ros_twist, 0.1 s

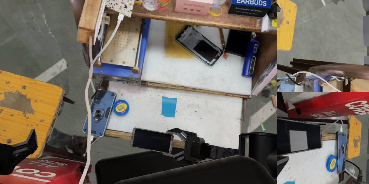R 152 -72 7, 32 79 -52, 94 -34 6, 70. L 260 335 245, 80 -20 -57, -26 -96 -3, 107. Camera 152 31 864, 23 -4 -97, -16 -99 0

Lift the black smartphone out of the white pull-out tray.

right_twist: {linear: {x: -0.005, y: 0.007, z: 0.058}, angular: {x: 0.00, y: 0.00, z: 0.00}}
right_gripper: {position: 0.050}
left_twist: {linear: {x: 0.000, y: 0.000, z: 0.000}, angular: {x: 0.00, y: 0.00, z: 0.00}}
left_gripper: {position: 0.107}
